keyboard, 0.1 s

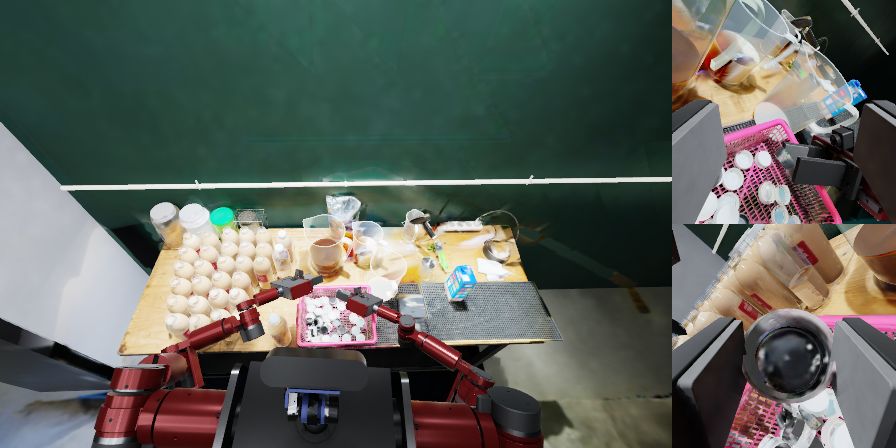R 41 1081 532, -82 25 52, 53 68 51, 36. L -71 982 548, 76 35 55, 62 -63 -47, 57. Camera 1269, 1 77 64, 100 -1 0

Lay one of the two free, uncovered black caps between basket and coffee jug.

R> a6 r8 w1 k4 q3 j6 x4 L> x1
